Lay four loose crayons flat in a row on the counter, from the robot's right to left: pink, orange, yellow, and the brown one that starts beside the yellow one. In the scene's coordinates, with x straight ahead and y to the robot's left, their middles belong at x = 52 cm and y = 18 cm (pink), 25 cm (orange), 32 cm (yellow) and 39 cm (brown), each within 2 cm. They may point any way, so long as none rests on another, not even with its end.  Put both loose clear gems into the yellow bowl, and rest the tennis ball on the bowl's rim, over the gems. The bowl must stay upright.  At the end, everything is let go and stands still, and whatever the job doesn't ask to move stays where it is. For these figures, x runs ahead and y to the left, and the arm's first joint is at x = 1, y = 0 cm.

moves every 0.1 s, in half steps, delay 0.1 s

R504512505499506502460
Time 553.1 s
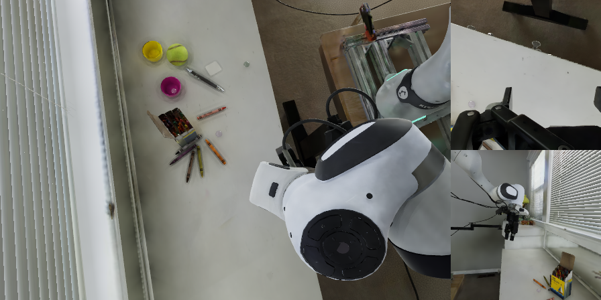C580 R534652259515595526548516414086e613540307

R509524509497512501460
R515548519495526504460
R517568527493538505460
R514578534490548506464
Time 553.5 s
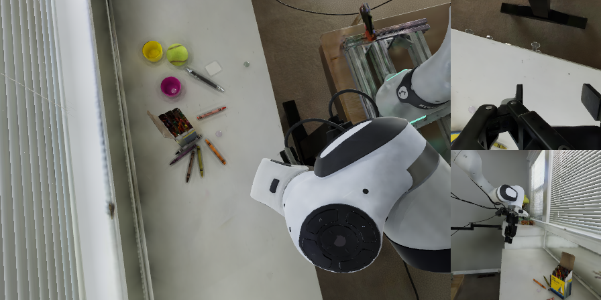C580 R536656261516596524540516410056e613540307

R510580537489552508474
R497574537488554510483
R489568535490554511493
R479562532490554511500
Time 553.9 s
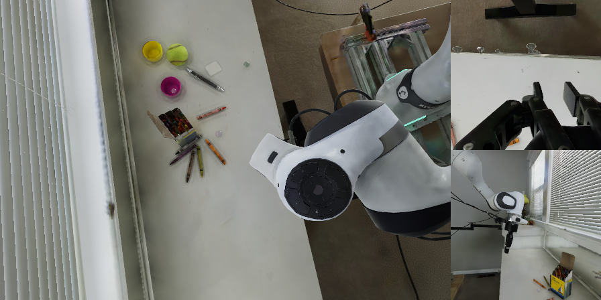C580 R535669267517597515513513402030e611541308

R471558530493556510500
R460552529493556510500
R449548528493556510500
R439542527492556511500
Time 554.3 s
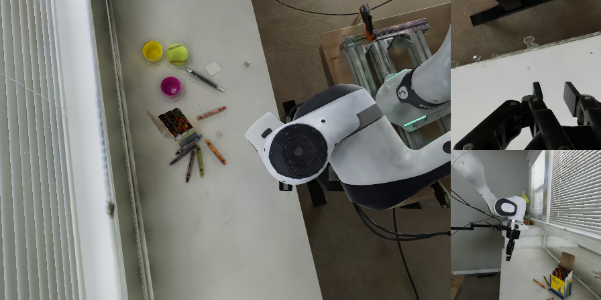C580 R531676271515598509489511401030e607541309

R431538525494554511500
R422532525494554511500
R410528521496554512500
R400522518496554512500
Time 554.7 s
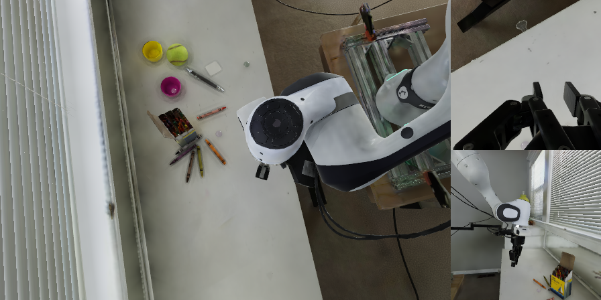C580 R519681276510599503460507409030e600544309

R396518518497552510500
R415514512498540508500
R412514513498538508500
R409514514498540508500
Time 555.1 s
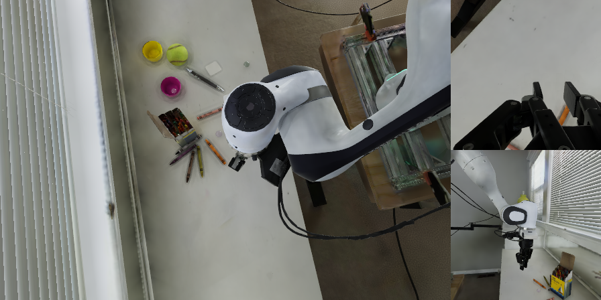C580 R507683278506600500441504419030e593546309

R419512512499536506500
R424520512499532506500
R431524511502528505500
R436528510502526505500
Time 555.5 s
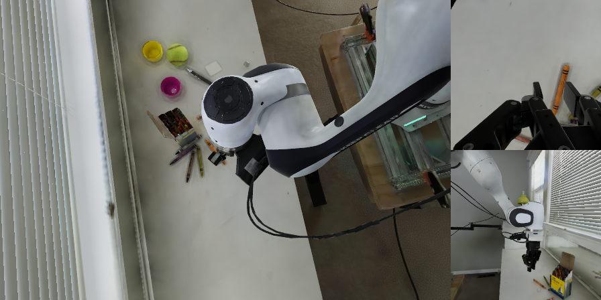C580 R498684280503600499431502428030e588549308

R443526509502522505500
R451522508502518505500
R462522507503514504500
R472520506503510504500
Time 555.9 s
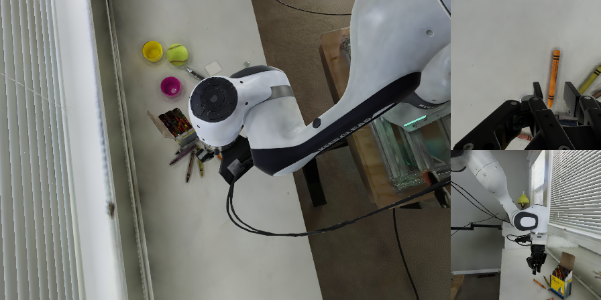C580 R493688281502600499424501435030e584552308

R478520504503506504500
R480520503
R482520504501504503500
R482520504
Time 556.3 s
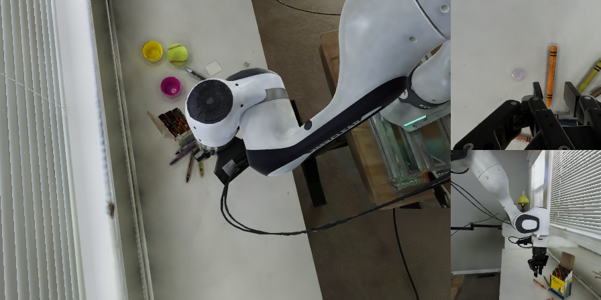C580 R491690281501600499423500437030e581553307

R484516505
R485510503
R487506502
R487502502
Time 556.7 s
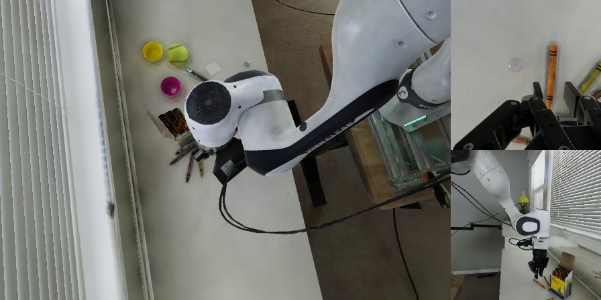C580 R491692282501600499422500437030e580554307

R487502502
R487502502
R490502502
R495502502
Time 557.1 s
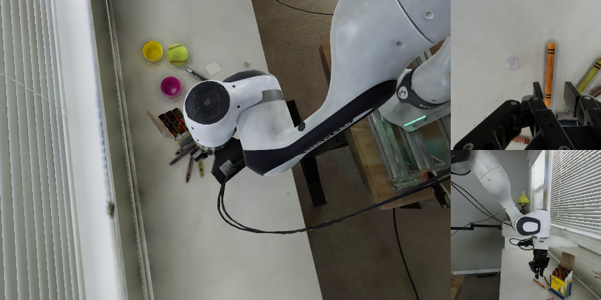C580 R489692282500600499422500438030e580555307

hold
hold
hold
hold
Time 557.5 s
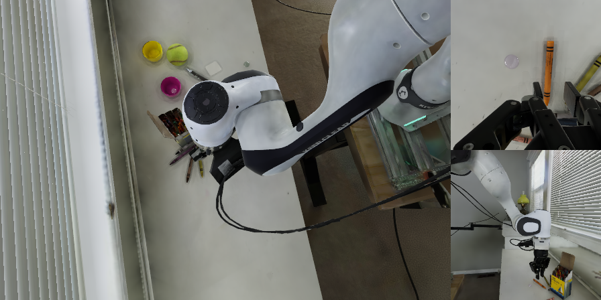C580 R489692282500600499422500438030e579555307

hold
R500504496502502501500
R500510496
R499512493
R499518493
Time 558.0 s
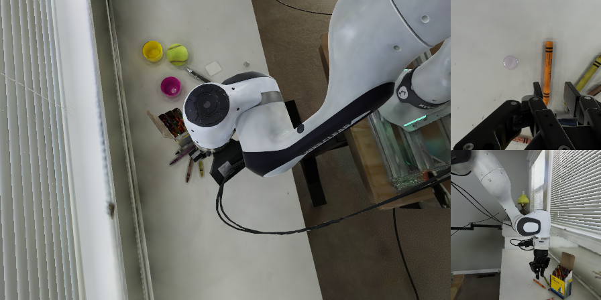C580 R489693281500600500421500438030e579555306

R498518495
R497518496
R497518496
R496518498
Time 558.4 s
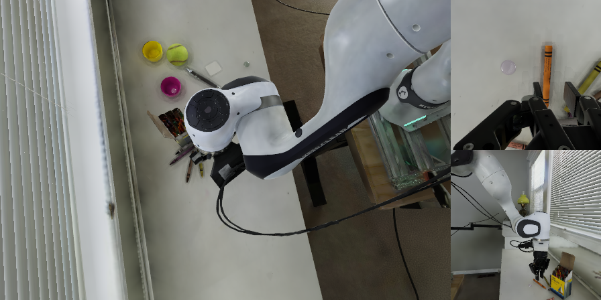C580 R489696280500600500421500438030e577556306

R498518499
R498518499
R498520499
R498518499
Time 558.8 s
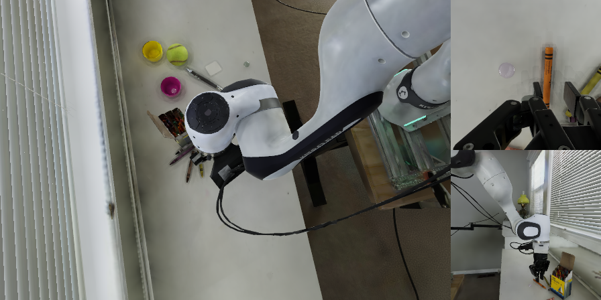C580 R489698280500600500421500438030e576558305

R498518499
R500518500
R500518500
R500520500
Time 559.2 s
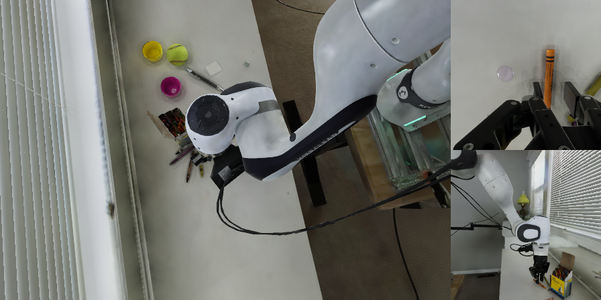C580 R489701280500600500421500438030e575559305

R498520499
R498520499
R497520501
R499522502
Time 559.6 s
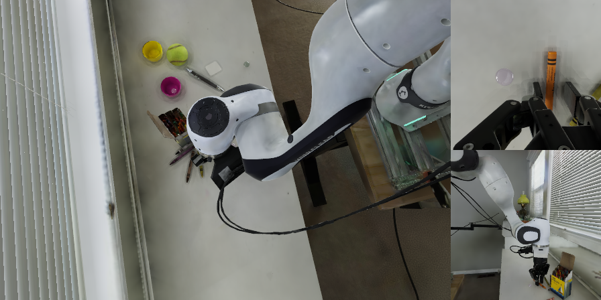C580 R489703280500600500421500438031e574560305

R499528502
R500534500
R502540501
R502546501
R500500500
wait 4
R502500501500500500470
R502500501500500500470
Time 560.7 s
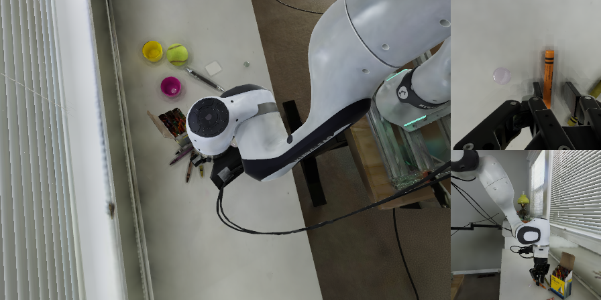C580 R488703280499600500421499438027e573560305

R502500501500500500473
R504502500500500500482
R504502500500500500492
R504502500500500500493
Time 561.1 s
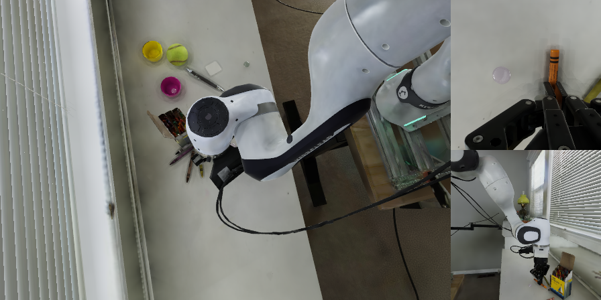C580 R488703280499600500421499438008e574560304

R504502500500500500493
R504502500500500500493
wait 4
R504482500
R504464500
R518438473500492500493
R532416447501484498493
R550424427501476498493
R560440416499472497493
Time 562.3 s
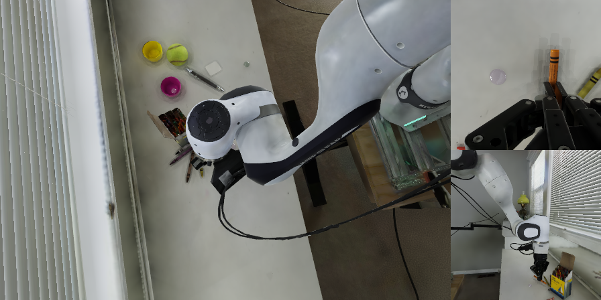C580 R490695272498600500425499433008e577557303

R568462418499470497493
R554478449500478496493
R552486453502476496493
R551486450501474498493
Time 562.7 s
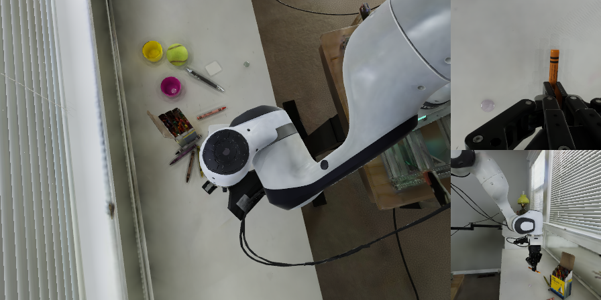C580 R496694261499600500433499426008e581555300

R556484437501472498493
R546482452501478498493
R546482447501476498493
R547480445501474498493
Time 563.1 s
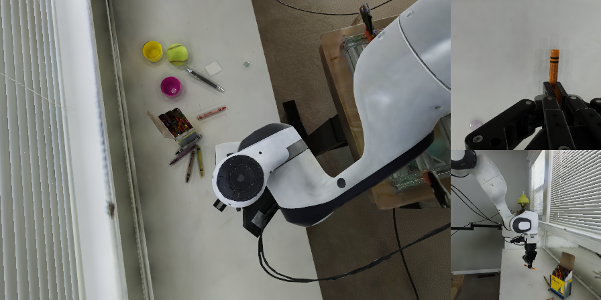C580 R501694252499600500440499420007e582555298

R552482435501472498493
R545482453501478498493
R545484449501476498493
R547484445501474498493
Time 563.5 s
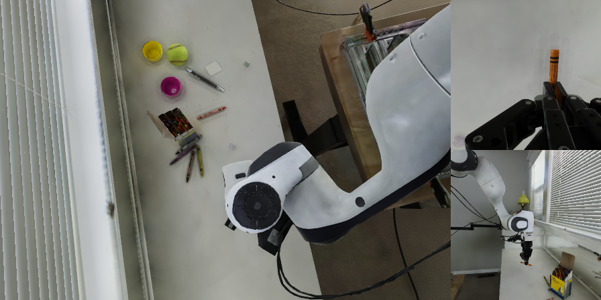C580 R508693240499600500450499413007e583555295

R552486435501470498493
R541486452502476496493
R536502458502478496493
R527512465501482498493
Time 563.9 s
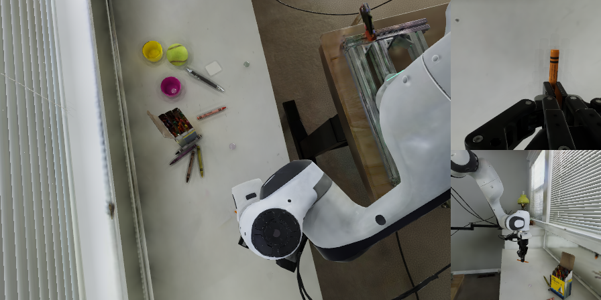C580 R514693232499600500459499409007e584555293

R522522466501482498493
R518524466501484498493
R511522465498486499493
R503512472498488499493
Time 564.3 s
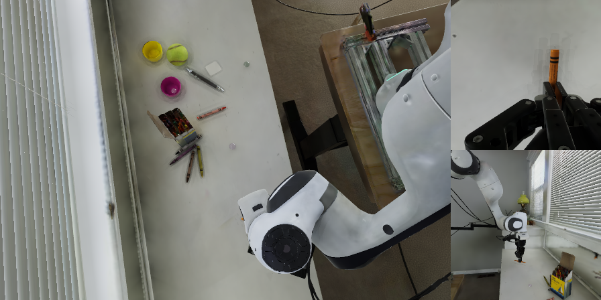C580 R518697229500600502465502407007e584556291

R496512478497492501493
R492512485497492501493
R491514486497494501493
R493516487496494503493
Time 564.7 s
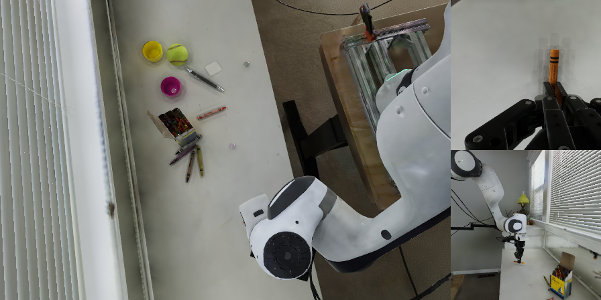C580 R519699227501600502466502406007e582558289

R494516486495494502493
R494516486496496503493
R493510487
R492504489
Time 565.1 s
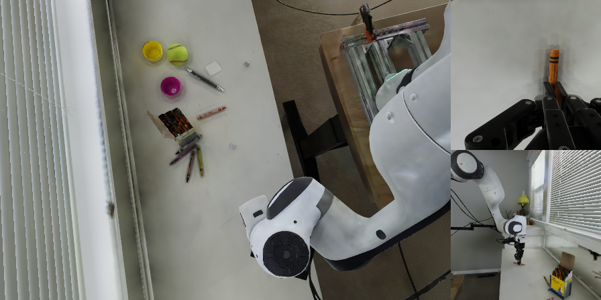C580 R519702227501600501467502406007e581559288

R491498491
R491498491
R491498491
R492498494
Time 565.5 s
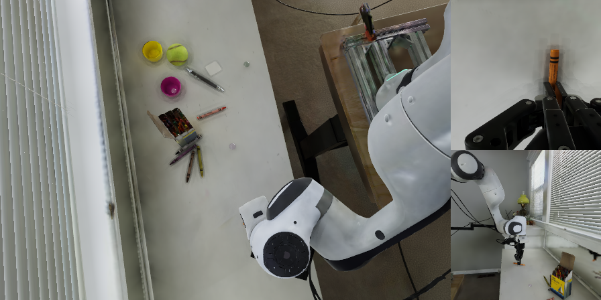C580 R519702226500600501468501405007e581560288

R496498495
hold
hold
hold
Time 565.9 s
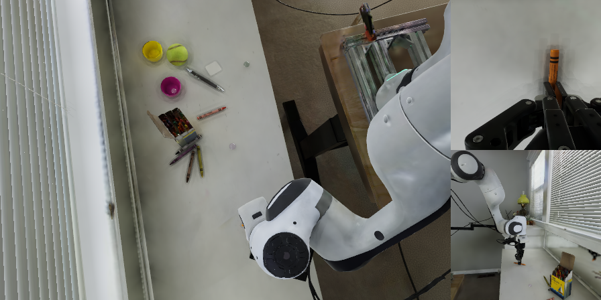C580 R518702225499600500468500405007e580560288

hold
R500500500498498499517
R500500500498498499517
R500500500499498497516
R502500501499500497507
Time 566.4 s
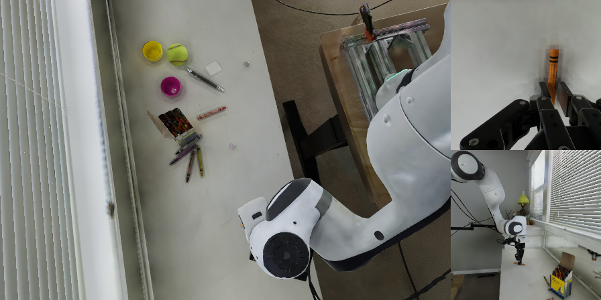C580 R518702225499600500469500405024e580560288

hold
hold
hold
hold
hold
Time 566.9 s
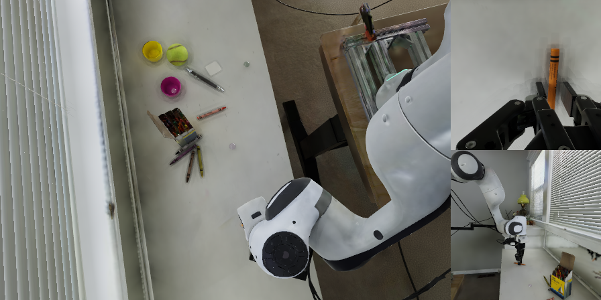C580 R518702225500600500469500405024e580560288

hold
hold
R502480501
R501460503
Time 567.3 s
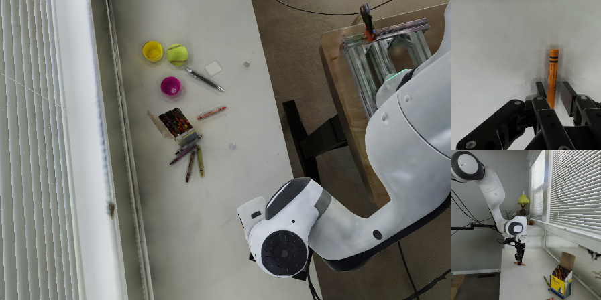C580 R518702225500600499468499405024e580560289

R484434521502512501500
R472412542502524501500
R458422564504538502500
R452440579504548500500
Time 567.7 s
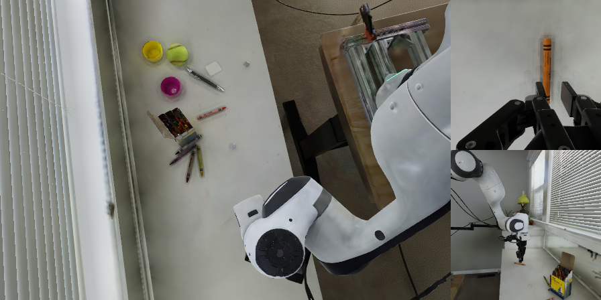C580 R513694227500600498461499408024e582558291

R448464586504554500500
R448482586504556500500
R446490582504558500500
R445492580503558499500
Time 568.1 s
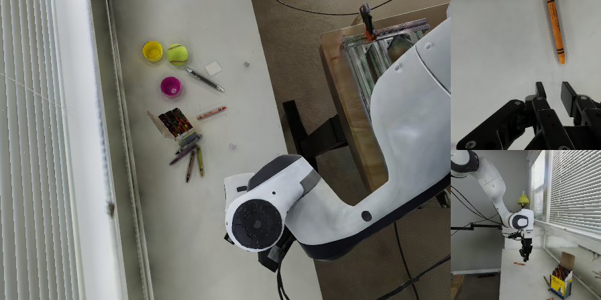C580 R503691241500600499436499423024e582556295

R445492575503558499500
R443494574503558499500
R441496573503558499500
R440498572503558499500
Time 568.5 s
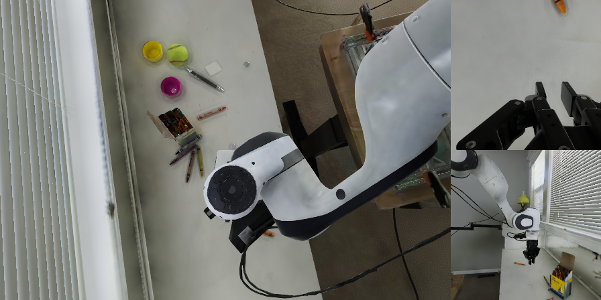C580 R494690252500600498417499444024e580556298

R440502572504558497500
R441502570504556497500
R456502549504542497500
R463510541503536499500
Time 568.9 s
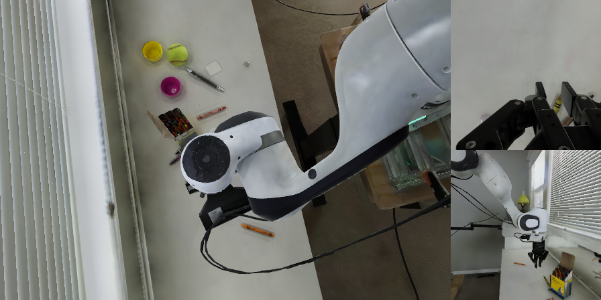C580 R487690261500600499407499463024e578558299

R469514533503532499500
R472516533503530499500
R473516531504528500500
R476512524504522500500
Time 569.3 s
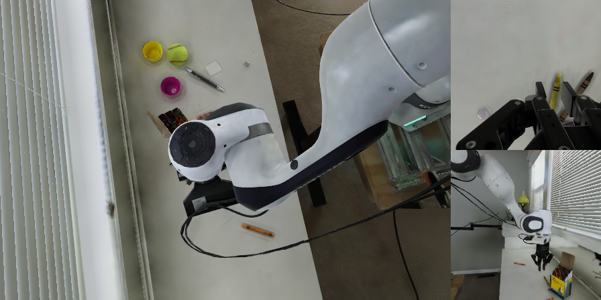C580 R483692266500600499403500476024e576560299

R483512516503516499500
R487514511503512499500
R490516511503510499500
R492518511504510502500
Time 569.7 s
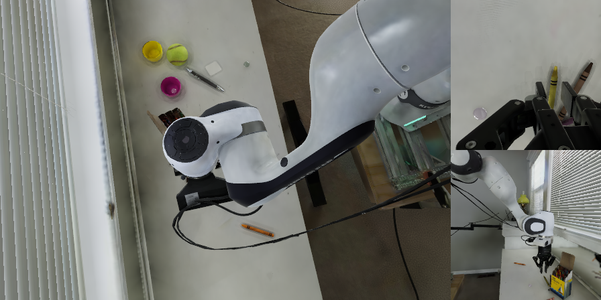C580 R481694267501600499402501480024e574561299

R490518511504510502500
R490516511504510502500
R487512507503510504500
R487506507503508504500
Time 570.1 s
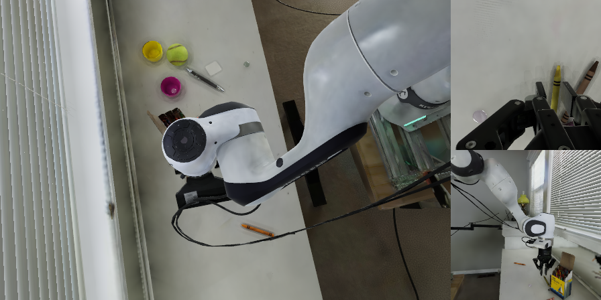C580 R481697268502600500402502482024e572563299

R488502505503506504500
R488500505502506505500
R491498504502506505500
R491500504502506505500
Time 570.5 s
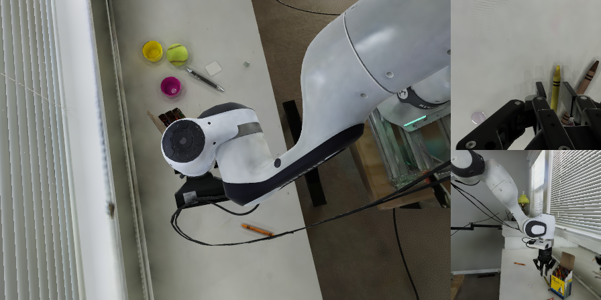C580 R481697269501600500401501483024e572563298

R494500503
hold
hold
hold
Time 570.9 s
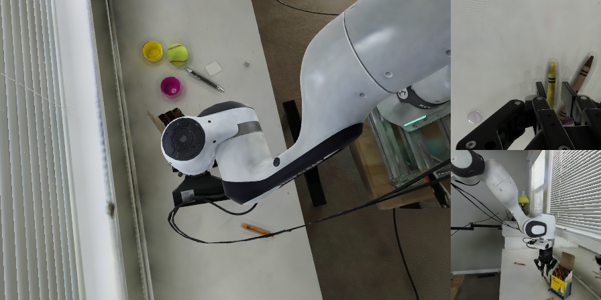C580 R479697269500600500401500485024e572563298

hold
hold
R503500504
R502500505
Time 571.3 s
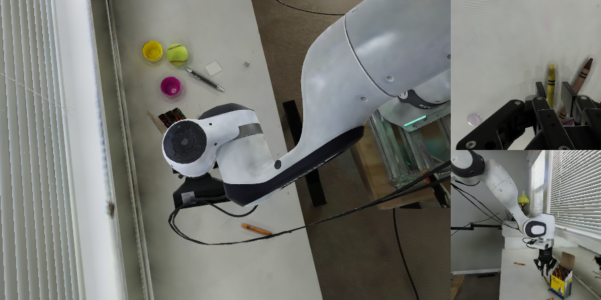C580 R480697269500600500401500485024e572563298

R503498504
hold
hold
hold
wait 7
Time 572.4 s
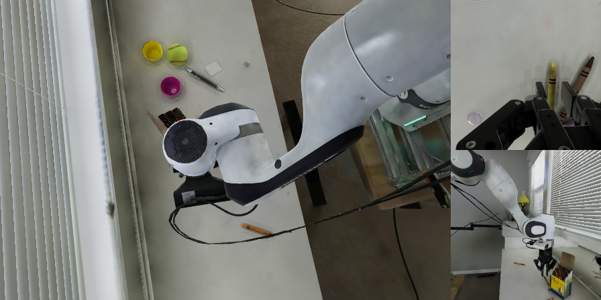C580 R480697269500600501401500485024e572563298

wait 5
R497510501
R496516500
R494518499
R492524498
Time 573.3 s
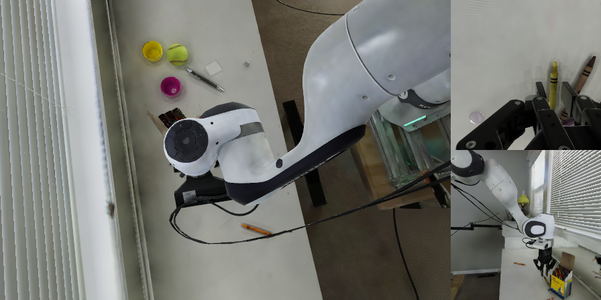C580 R480697269500600501401500485024e572563298

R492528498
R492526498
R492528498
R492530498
